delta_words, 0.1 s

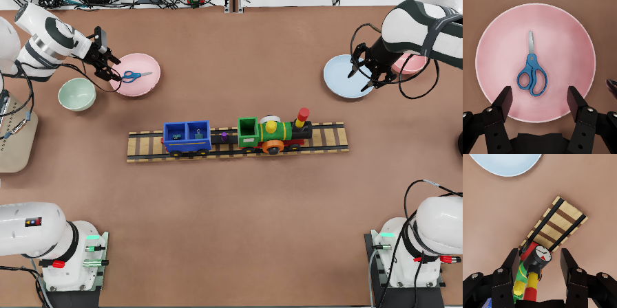R 375 790 540, -22 97 -7, 59 8 -80, 53. L -435 965 712, 46 88 7, 18 -2 -98, 74. Camera 1035, -1 93 36, 100 1 0

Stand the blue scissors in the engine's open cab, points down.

R left 2 down 2 away 1 tipaway 0 open 1 L right 2 down 17 away 13 tipaway 1 ccw 1 tipright 1
